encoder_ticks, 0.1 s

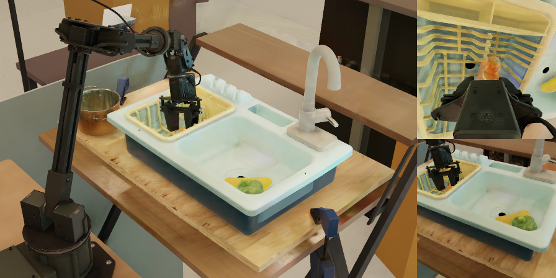R joints 25 25 -3 -13 84 16, 326 111 67, -15 -31 -94, 22 -94 28, 39. Camera -275 -656 665, 55 63 -54, 76 -65 1
2331,2331,2010,1900,3001,2230,39

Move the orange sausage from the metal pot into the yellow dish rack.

2328,2331,2017,1901,2989,2224,38
